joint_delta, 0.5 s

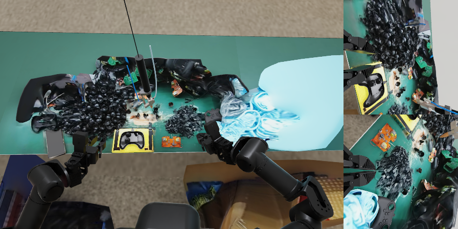R joints -53 -59 57 -115 -84 48 -19, 515 -145 38, 57 41 -71, 58 -81 0, 1. L joints 6 54 20 -135 91 63 37, 461 306 113, 79 -14 -60, -18 -98 0, 27. Camera 36 -5 1150, 47 0 -88, 1 -100 1

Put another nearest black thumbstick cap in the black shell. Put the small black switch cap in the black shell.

R500500500500500500500499 L535493545486484506473501
